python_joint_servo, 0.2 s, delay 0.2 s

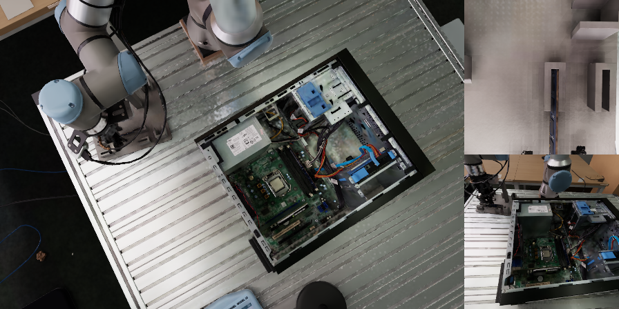R joints 5 -82 135 -144 -90 15, 167 -387 32, 0 -1 -100, 99 -17 0, 31. Camera 477 -194 885, -13 7 -99, 48 88 0
arm.servo_j([0.087, -1.424, 2.350, -2.505, -1.570, 0.257])
arm.gripper.move(0.031)

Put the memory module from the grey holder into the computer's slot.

arm.servo_j([0.087, -1.425, 2.349, -2.500, -1.570, 0.257])
arm.gripper.move(0.027)
